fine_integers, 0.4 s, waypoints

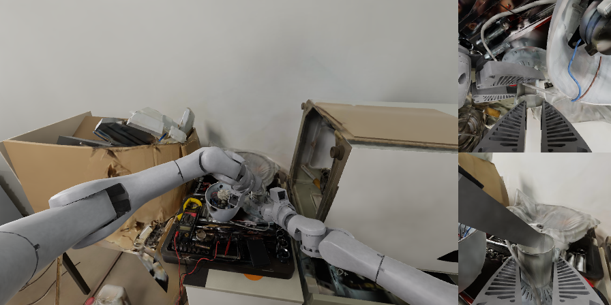R 688 -102 63, 87 32 -37, 34 -94 0, 64. L 686 -89 121, 61 -36 -70, 54 84 5, 29. Base. Camera 45 31 644, 88 0 -47, 0 -100 1
68811,-10226,6301,-24175,-4201,-16311,6443,68612,-8908,12118,6949,22573,-2241,2875,0,0,0

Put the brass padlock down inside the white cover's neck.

68811,-10218,6307,-24190,-4198,-16298,5644,68205,-8804,15657,6623,22593,-2539,2976,0,0,-1
